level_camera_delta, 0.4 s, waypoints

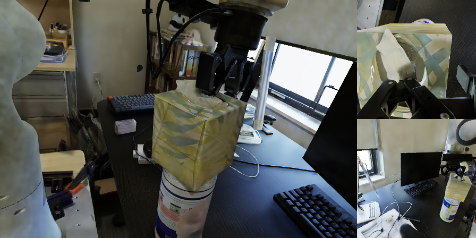R 90 158 393, -10 99 -11, 70 14 70, 60. Camera 467, 6 43 90, 99 -13 0

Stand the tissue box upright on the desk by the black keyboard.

R499498500501500500501
